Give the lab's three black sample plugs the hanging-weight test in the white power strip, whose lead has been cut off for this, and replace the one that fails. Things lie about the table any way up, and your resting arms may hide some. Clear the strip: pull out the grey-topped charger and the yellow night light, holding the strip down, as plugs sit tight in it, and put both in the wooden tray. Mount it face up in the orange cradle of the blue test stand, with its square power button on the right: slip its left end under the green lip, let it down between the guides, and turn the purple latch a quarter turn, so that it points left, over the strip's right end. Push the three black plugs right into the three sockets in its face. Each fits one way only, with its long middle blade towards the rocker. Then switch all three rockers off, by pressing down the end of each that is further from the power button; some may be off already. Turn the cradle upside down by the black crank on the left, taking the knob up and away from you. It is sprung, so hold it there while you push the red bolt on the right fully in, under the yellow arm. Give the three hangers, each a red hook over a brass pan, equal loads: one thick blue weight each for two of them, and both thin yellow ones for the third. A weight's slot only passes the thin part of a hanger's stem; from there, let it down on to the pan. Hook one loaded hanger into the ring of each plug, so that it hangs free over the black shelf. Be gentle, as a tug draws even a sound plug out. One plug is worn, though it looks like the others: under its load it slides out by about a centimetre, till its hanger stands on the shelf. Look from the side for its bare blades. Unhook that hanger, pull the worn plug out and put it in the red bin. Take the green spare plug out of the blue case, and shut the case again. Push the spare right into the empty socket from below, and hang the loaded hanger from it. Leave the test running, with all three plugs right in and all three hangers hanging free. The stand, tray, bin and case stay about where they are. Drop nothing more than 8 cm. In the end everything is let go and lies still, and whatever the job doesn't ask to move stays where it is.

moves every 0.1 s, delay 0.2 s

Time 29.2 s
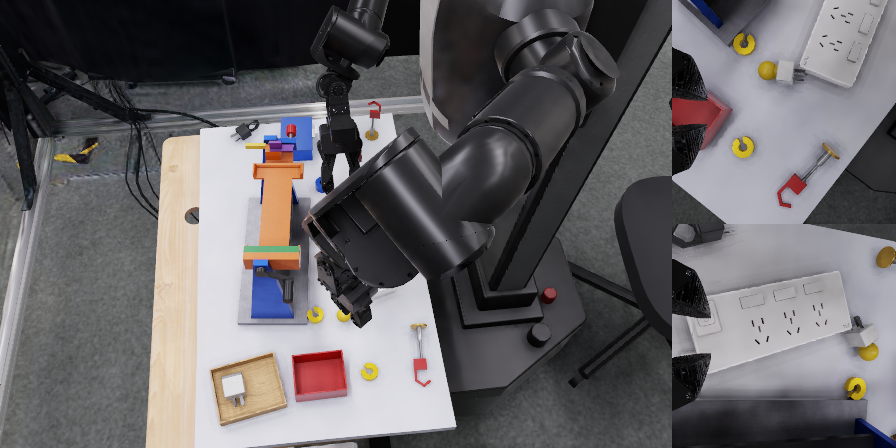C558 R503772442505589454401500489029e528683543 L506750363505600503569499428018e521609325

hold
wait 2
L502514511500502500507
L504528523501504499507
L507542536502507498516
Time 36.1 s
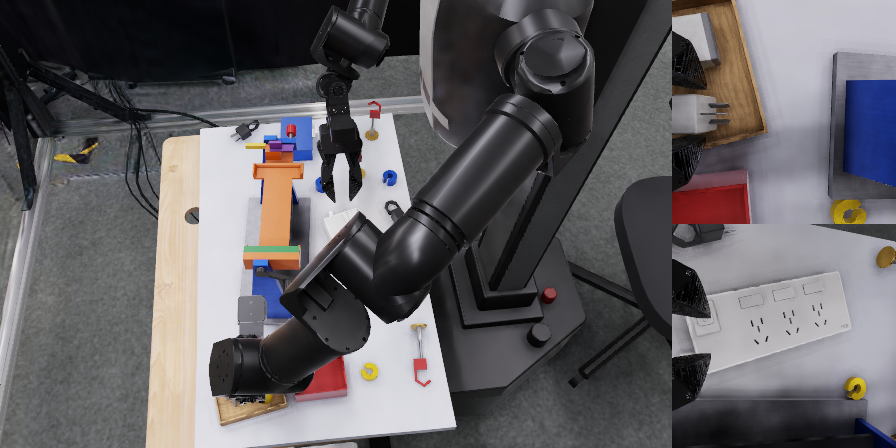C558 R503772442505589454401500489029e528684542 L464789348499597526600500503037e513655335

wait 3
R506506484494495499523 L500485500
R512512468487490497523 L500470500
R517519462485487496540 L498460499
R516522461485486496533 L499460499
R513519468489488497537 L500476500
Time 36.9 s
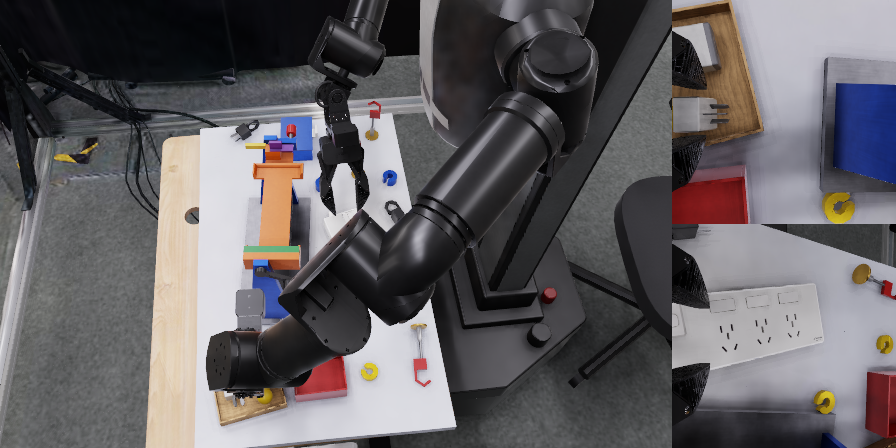C558 R506774432512581443402500479050e527685540 L463782348499597526600500503037e514649332

R508516478492492497524 L500491499
R504508490496496498514 L503500499
R501504499500499499505 L502501498
L502500498
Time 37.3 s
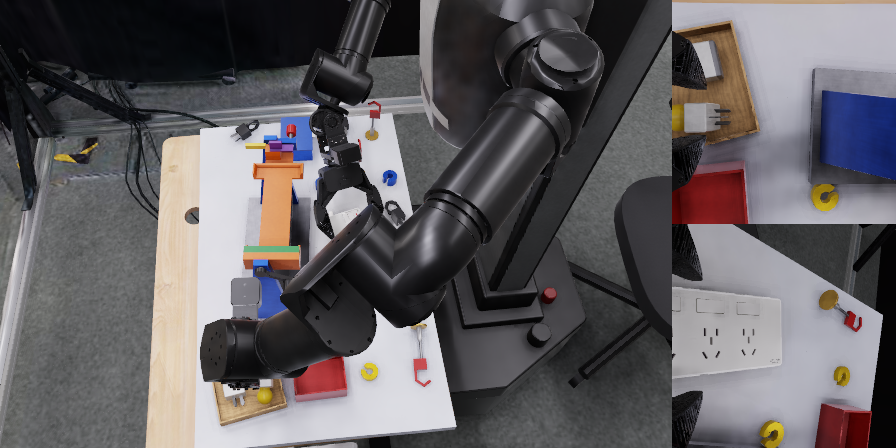C558 R510779420524571434406499465089e526690532 L463774349499596527600500503037e515642328

L502500498
R502500500 L502500498
R502500500 L501500498
hold
L501500498
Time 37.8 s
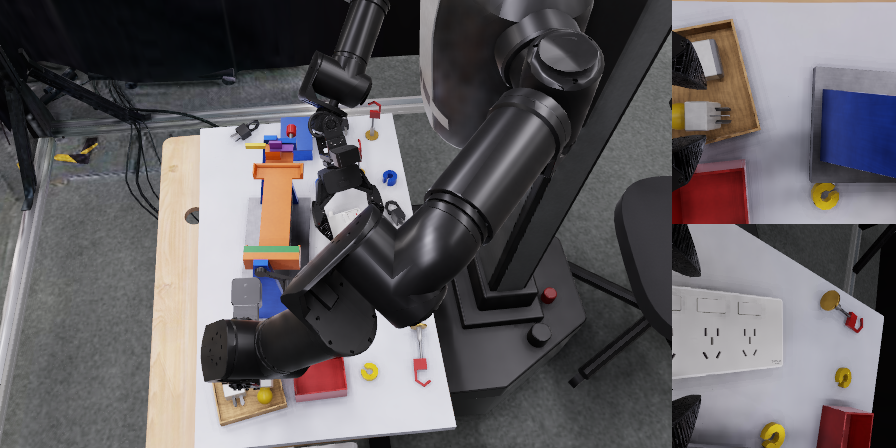C558 R510780420525571434406500465092e525690531 L463774349499596527600500503037e515642328

hold
hold
hold
hold
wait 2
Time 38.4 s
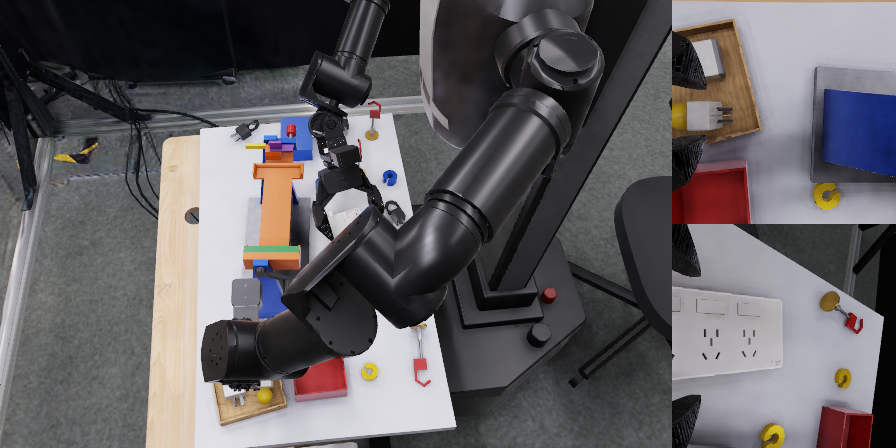C558 R510780420525571434407500465092e525690530 L463774348499596526600500503037e515642328

R501511499
R502521498
R502526498
R502524498
R501523497
R501523497
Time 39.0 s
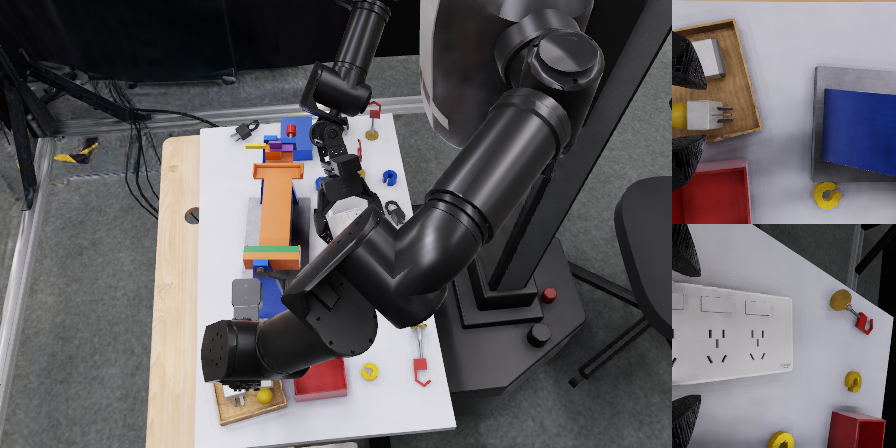C558 R511787419525571434407500464092e526692527 L463774348499596526600500503037e515642328

R500514499500500500479
R500506501500500500479
R499501500500500501483
R500501500500500501486
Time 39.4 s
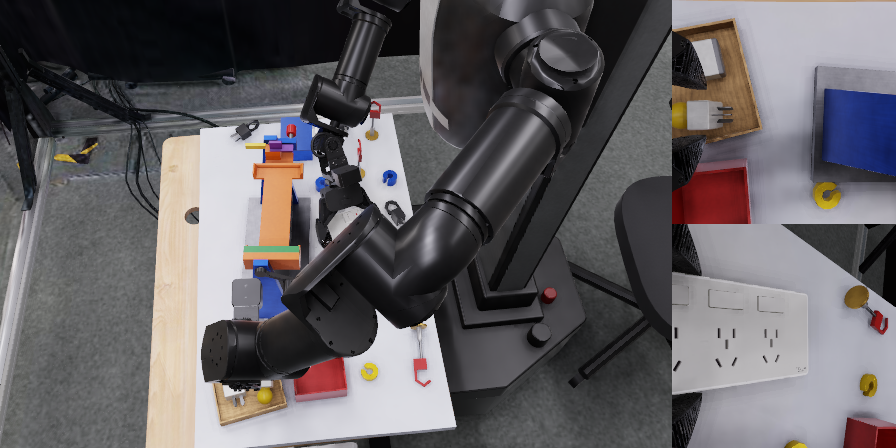C558 R511794418525571434407500464088e526694522 L463774348499596526600500503037e515642328

R500501500500500500486
R499501500500501500486
R500488500
R500476501
R499466499
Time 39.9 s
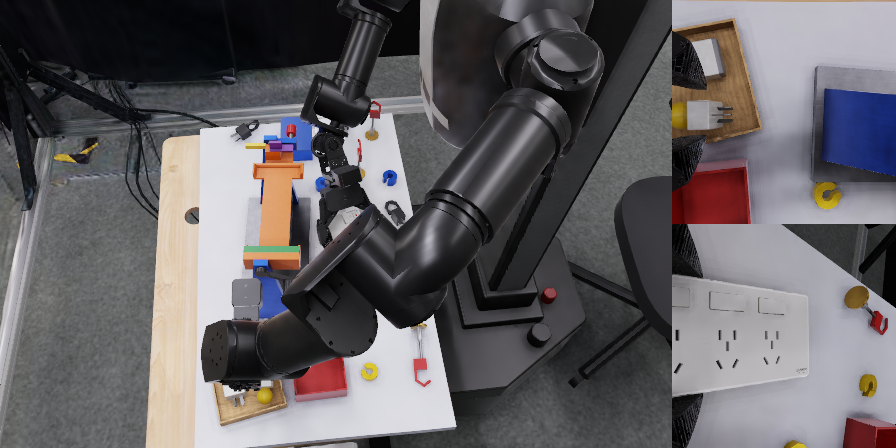C558 R511793418525571434407500464086e526694523 L463774348499596526600500503037e515642328

R498465497
R498477497
R498490497
R498498499
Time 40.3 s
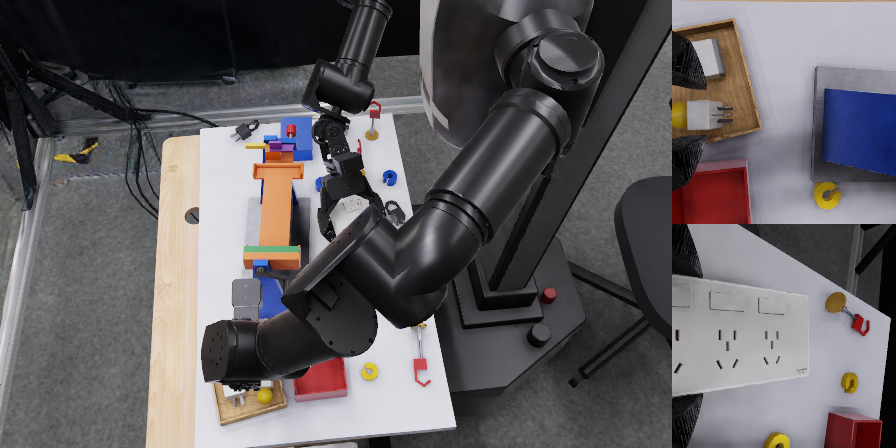C558 R512783418525571434406500465086e526692529 L463774348499596526600500503037e515642328

R498499499
R498499499
R498499499
R498498499
R498498499
R498498499
R498498499
R498498499
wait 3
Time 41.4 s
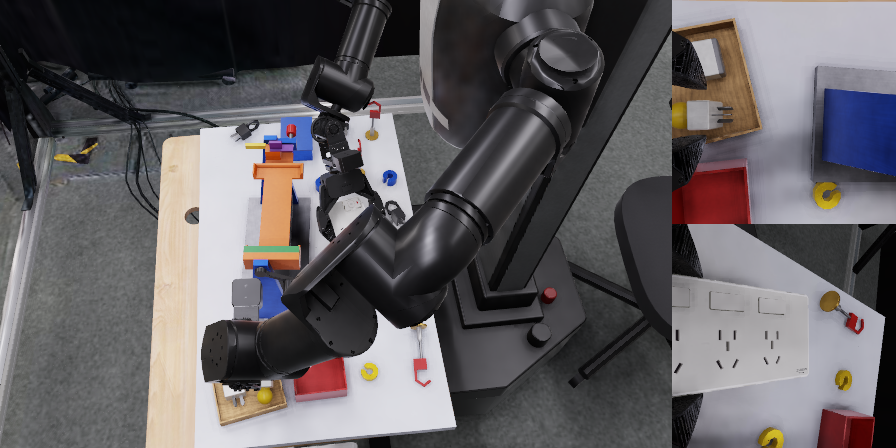C558 R511782418525571434406500465086e526691530 L463774348499596526600500503037e516641327

hold
R502481501501501500490 L517491500502489502500
R504462502502503500490 L535482500504479503500
R506442499501504501490 L555473500508470503500
R508433499501505501490 L560467503510465505500
R506429499501505501490 L563465503510463505500
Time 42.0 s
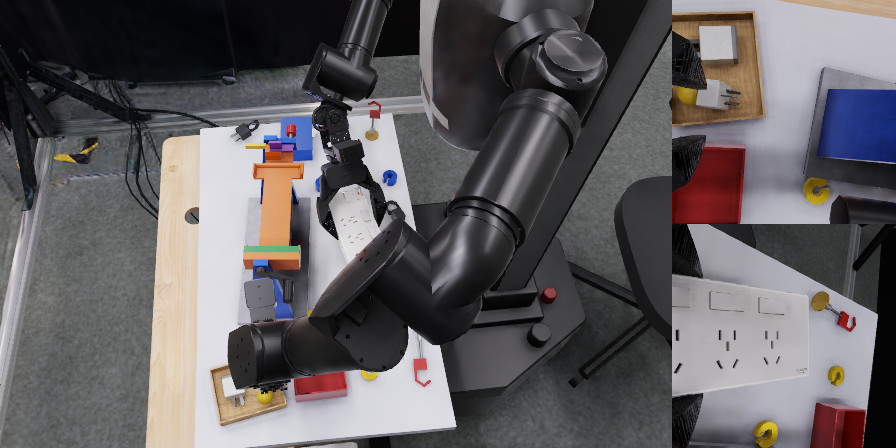C558 R512769420522573436405501469086e526688535 L475768347488595528596504529037e534637318

R503428499501505501490 L558467506510467505500
R500456498500503501490 L533476509508478505500
R491456498500504502490 L528476506507477505500
R486449503503508501490 L535472500506473506500
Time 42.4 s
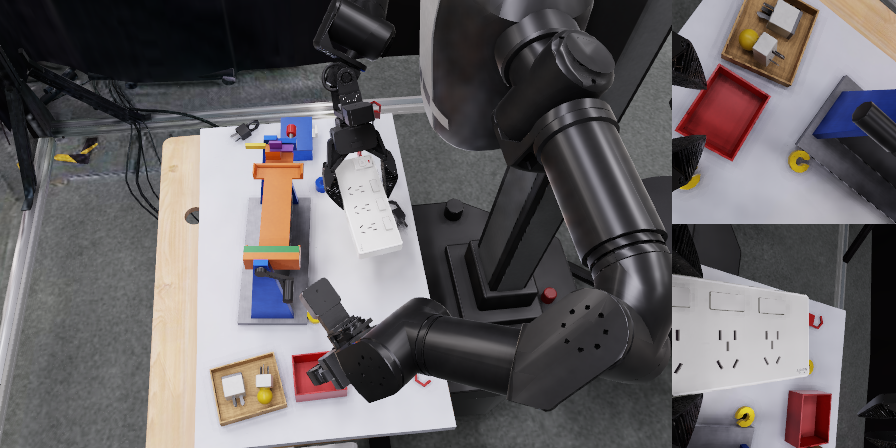C558 R514746420518575436403501475086e525685539 L496759347472592529577503564037e573639310

R466440495501509503490 L539477499506476504500
R451450494502509503490 L530482498505482503500
R435475495503510503490 L513490498502491502500
R431493493501509503490 L505497498500497500500
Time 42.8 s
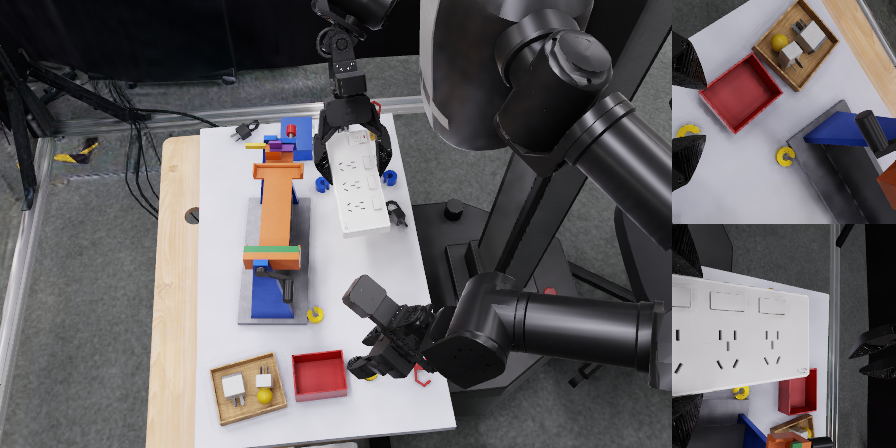C558 R503727421510579439401502487086e519685534 L510749348457587525551500586037e605646322

R436511498502508501490 L499498499
R442516498502506501490
R456516499502505501490
R468514499502504500490
